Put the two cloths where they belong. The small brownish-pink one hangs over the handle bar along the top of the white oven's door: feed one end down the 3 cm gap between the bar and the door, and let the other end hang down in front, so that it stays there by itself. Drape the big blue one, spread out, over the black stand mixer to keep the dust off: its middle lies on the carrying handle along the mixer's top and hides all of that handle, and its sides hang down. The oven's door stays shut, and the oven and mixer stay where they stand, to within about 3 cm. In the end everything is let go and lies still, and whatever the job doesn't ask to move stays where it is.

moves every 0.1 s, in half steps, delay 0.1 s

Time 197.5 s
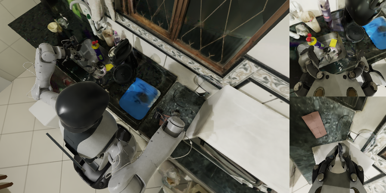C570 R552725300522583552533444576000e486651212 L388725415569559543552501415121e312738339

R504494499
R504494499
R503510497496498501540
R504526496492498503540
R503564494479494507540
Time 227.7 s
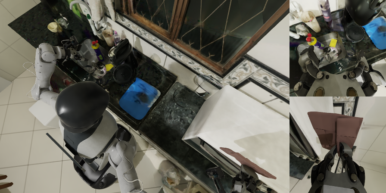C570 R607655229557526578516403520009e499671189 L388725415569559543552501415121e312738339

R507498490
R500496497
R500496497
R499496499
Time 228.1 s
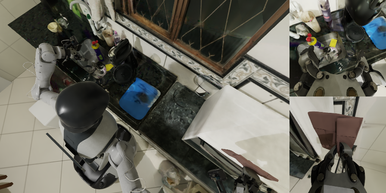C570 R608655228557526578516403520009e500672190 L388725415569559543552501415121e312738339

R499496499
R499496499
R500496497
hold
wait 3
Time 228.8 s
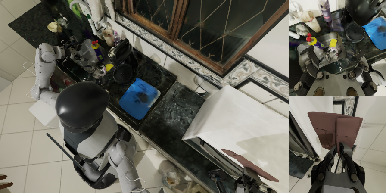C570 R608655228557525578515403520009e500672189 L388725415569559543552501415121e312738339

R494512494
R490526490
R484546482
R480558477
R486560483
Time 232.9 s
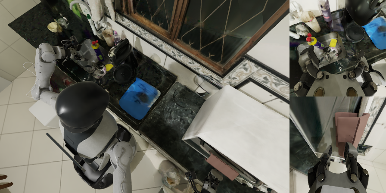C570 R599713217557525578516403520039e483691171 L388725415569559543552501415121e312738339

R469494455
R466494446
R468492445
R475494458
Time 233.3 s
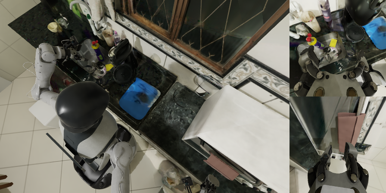C570 R593713209556526579516403520039e479691170 L388725415569559543552501415121e312738339

R483494469
R493498484
R499498490
R499498496
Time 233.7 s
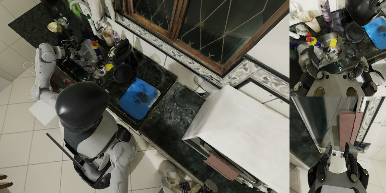C570 R591712205557526578516403520039e476691170 L388725415569559543552501415121e312738339

hold
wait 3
L508506489499504501460
L517514477500508503460
L538530451499518507460
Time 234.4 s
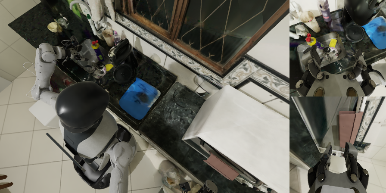C570 R591712205557526578515403520039e476691170 L389726413569559541550501413090e312738338

L555542431497526508466
L569550414499536510478e489488486
L575554405499540510490e487480487
L578556402500542511500
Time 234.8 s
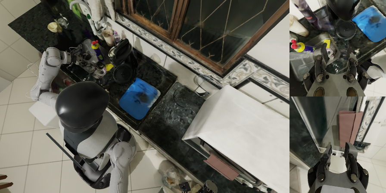C570 R591712205557526578515403520039e476691170 L402734398573564524529503404057e311737337

L581552402504546510500
L584546405510552507500
L584544408514554506500
L578536417518554504500
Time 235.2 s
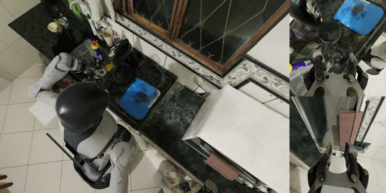C570 R591712205557526578515403520039e476691170 L419743379575566503494511401057e311732341

L574530424523556503500
L567522439528556503500
L559518449531554503500
L551510463534550503500
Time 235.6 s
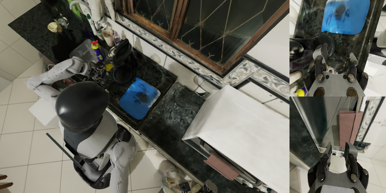C570 R591712205557526578515403520039e476691170 L434747366572568487457530415057e315720352

L544508473535548504500
L541506484537546506500
L538506490538544507500
L535506496541544510500
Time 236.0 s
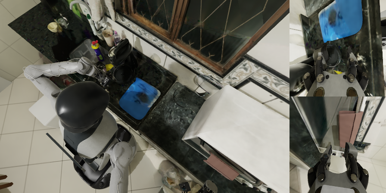C570 R591712205557526578515403520039e476691170 L443748362566574483432548444057e324702362

L533508499542546511500
L533510504541544513500
L533512510541544516500
L534520511540544520500
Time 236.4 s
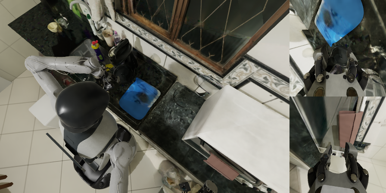C570 R591712205557526578515403520039e476691170 L449750363554583487416552485057e338686367

L534526511538542521500
L534538511534544528500e616420500
L535546510531544531500e633416489
L535560516527542535500
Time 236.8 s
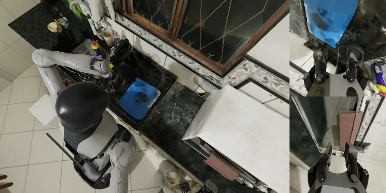C570 R591712205557526578515403520039e476691170 L456757365535594496409535524057e361674369

L538570510520544540500
L537578503513540538500e663478470
L537578497507536535500e657490459
L521560504506524528500
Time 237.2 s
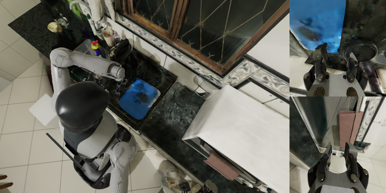C570 R591712205557526578515403520039e476691170 L463771365509600498415508552057e387668365

L517542503501516518500
L508520503500508508500
L503508503e516496490
Le506492492
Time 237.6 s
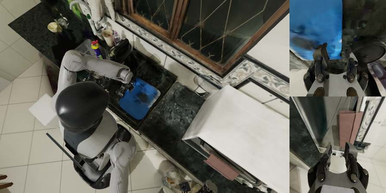C570 R591712205557526578515403520039e476691170 L466777365500600498419501559057e400669362

hold
hold
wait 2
L500512500
L500524497
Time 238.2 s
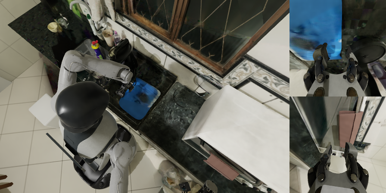C570 R591712205557526578515403520039e476691170 L466777366501600499419501559057e401669361

L499542496
L499554493
L497546494499498501500e524512496
L499532496e521504490
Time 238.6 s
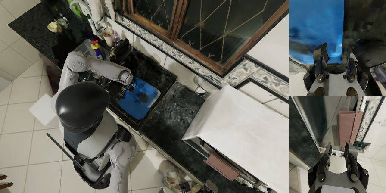C570 R591712205557526578515403520039e476691170 L466786364501600498419502558057e403672362

L497516503
L499510501
L499506499
L499504499
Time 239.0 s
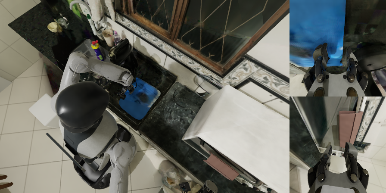C570 R591712205557526578515403520039e476691170 L466788365500600499418501558057e406673362

hold
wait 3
L500504500
L500506500
L500504500
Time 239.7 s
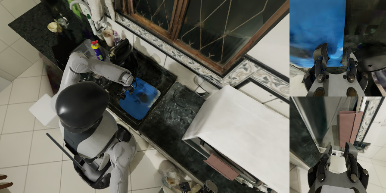C570 R591712205557526578515403520039e476691170 L466788365500600499418501558057e406673362

hold
hold
hold
L500500500500500500460
L500500500500500500460
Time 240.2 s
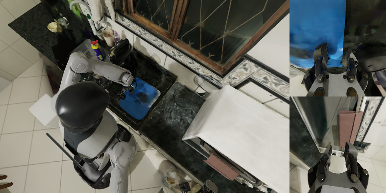C570 R591712205557526578515403520039e476691170 L466789365500600499418501558045e406673362

L500500500500500500460
L500500500500500500475
L500500500500500500489
L500500500500500500493
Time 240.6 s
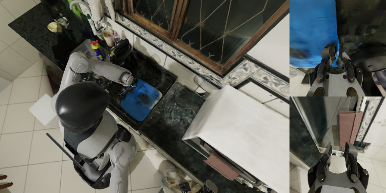C570 R591712205557526578515403520039e476691170 L466789365500600499418501558009e406673362

L500500500500500500493
L500500500500500500493
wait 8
L500500500500500500517
L500500500500500500517
L500500500500500500513
hold
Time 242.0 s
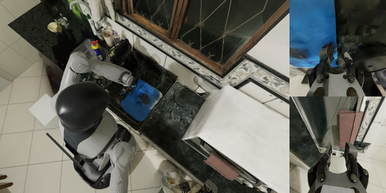C570 R591712205557526578515403520039e476691170 L466789365500600499418501558024e406673362

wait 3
L500502500
hold
L500504500
L500504500
hold
hold
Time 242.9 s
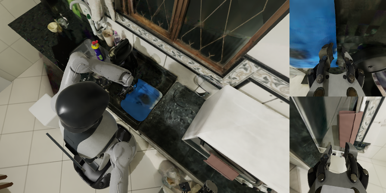C570 R591712205557526578515403520039e476691170 L466789365500600499418501558024e406674362

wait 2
L500502500500500500477
L500502500500500500477
L500500500500500500488
L500500500500500500492
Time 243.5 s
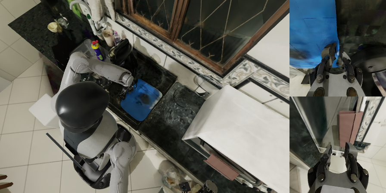C570 R591712205557526578515403520039e476691170 L466789365500600499418501558009e406674362

L500500500500500500492
L500500500500500500492
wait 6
L501486499
L503472497
L507442496
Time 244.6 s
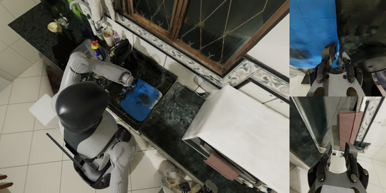C570 R591712205557525578515403520039e476691170 L466787365500600499418501558009e405672361

L513418493499500496492
L523396489494500489492
L528388486493500484492e460446469
L540388477487500476492e453454476
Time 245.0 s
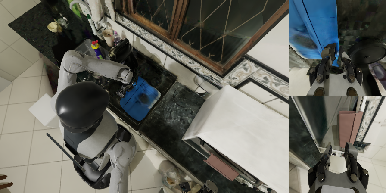C570 R591712205557525578515403520039e476691170 L469769362505600494418508557009e399665358

L544390473483500472492
L552398468477500466492
L561404462476500462492
L565418458473500459492
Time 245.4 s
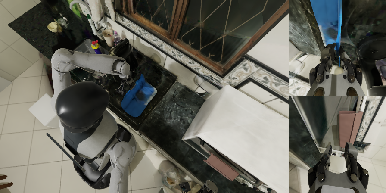C570 R591712205557525578515403520039e476691170 L479749355527594479423534554009e390660358

L568426455472500458493
L565442452470500459492
L562454452470502459493
L561466453469502458493
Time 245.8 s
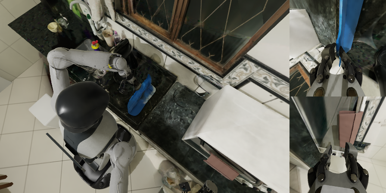C570 R591712205557525578515403520039e476691170 L493736346553575462439566544009e384665364

L559472455469500458493
L555476456469500460493
L551476458470500462493
L544458468473500465493
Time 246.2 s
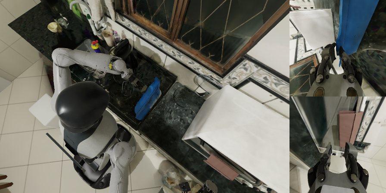C570 R591712205557525578515403520039e476691170 L505730338572547449463588528009e384673370

L538440473475500469493
L530410493482498476493
L520396511487496482493
L506386531494494486493
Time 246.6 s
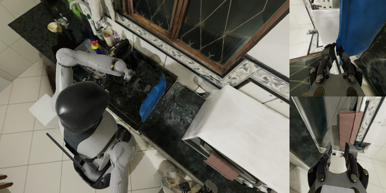C570 R591712205557525578515403520039e476691170 L511715336579526445478597514009e383677373

L491392542497494492493
L476402558499494493493
L465412569500492494493
L455422579500492497493
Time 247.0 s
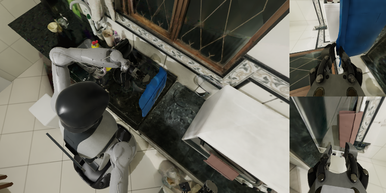C570 R591712205557525578515403520039e476691170 L507697346582523448481597512009e376674372

L449426582501492499493
L449440590503490500493
L449450590503492500493
L449466593501494501493
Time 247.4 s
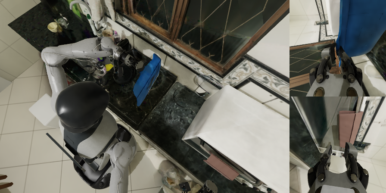C570 R591712205557525578515403520039e476691170 L498687360584524451480597512009e368673371

L450476595501494501493
L450482598501494501493
L450484598501494501493
L450488600501494501493
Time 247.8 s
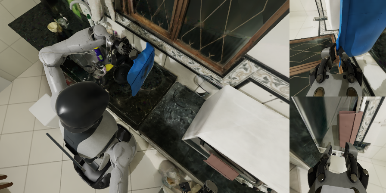C570 R591712205557525578515403520039e476691170 L486682381585526454477597513009e364675372

L450490600501494501493
L455490593501494501493
L459492583501494501493
L473494558
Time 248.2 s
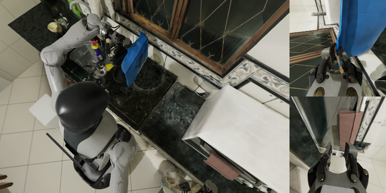C570 R591712205557525578515403520039e476691170 L477680399586527457476596513009e365676373

L483496540
L493498516
L499500507
hold
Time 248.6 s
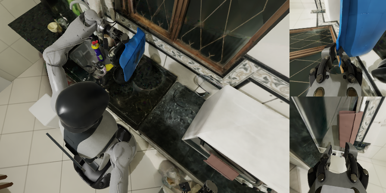C570 R591712205557525578515403520039e476691170 L475680404586527458475596512009e367677373

hold
hold
hold
hold
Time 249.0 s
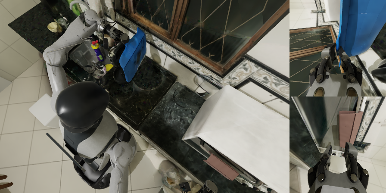C570 R591712205557525578515403520039e476691170 L475680404586527458475596512009e367677373

hold
hold
hold
hold
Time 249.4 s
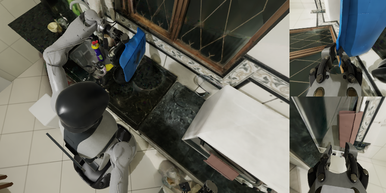C570 R591712205557525578515403520039e476691170 L475680404586527458476596513009e367677373

hold
hold
hold
L487502504500498503493
L476506510
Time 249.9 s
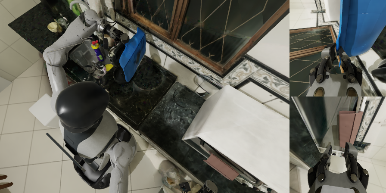C570 R591712205557525578515403520039e476691170 L474680404586528458475596513009e366677373

L450510524501496504493
L432516534503494506493
L419516541504492507493
L417518538503492508493
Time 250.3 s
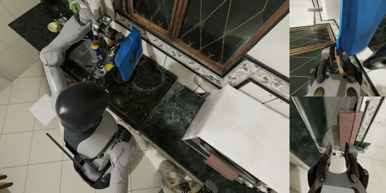C570 R591712205557525578515403520039e476691170 L462683410586533461470595514009e360678373

L421522537504492507493
L424526534506494506493
L431536527506496506493
L436542524506496506493
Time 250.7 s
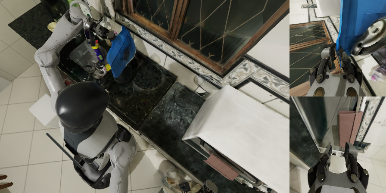C570 R591712205557525578515403520039e476691170 L447689417586538466465592516009e352680371

L441548523507498507493
L442550521510498507493
L445550521510498510493
L448548521508500511493
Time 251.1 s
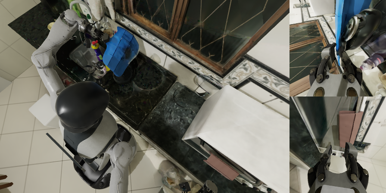C570 R591712205557525578515403520039e476691170 L435699421584546470460589522009e346682371

L458548520508502511493
L465550521510500513493
L479556518508502514493
L490558516507504513493
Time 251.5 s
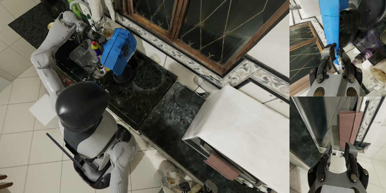C570 R591712205557525578515403520039e476691170 L428708425579555473453583529009e345684371

L501558510506504511493
L507556507506502508493
L513550504504504507493
L516546501504504507493
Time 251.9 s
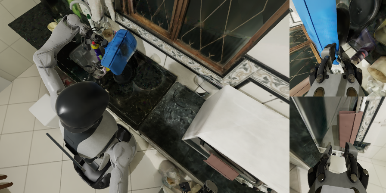C570 R591712205557525578515403520039e476691170 L429719426575560473449579534009e347684372

L513534501503502506493
L508524500
L503514500
L500506500
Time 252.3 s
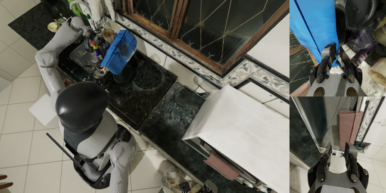C570 R591712205557525578515403520039e476691170 L431724427573563473447577536009e349685373

Le504492499
hold
hold
hold
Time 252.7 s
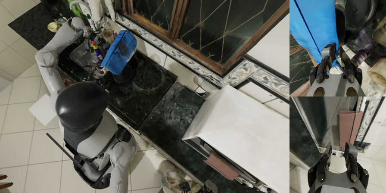C570 R591712205557525578515403520039e476691170 L431724427573563473447577536009e349684373

hold
hold
hold
hold
hold
